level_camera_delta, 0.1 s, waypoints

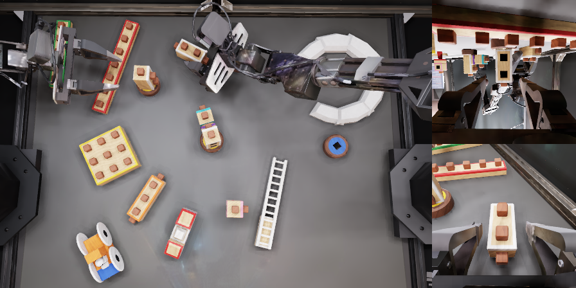R -49 687 308, -76 50 41, 47 -1 88, 55. L -206 634 240, 96 27 -4, 5 -1 100, 50. Camera 712, 0 99 14, 100 0 0

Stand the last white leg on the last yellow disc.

R501499500500501500458 L500500500500500500501
